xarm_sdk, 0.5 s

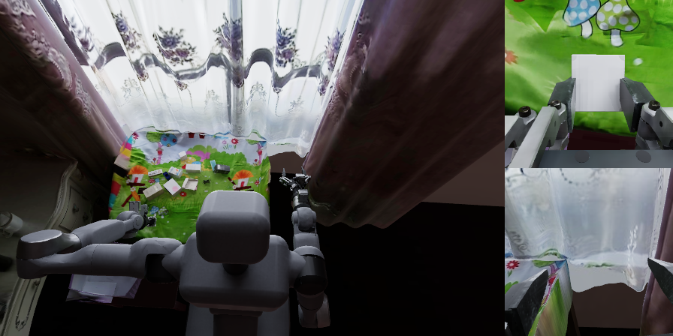R 546 -224 387, 96 12 -25, 12 -99 2, 88. L 286 463 222, 35 4 -94, 13 -99 0, 35. Camera -173 -36 1621, 50 1 -87, 6 -100 2
right.set_servo_cartesian([545.7, -224.2, 387.5, 175.7, -75.3, 11.3])
right.set_gripper_position(850)
left.set_servo_cartesian([286.0, 462.8, 221.9, 179.8, -20.7, 7.3])
left.set_gripper_position(333)

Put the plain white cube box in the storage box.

left.set_servo_cartesian([231.2, 522.0, 221.1, 179.8, -20.2, 4.4])
left.set_gripper_position(0)
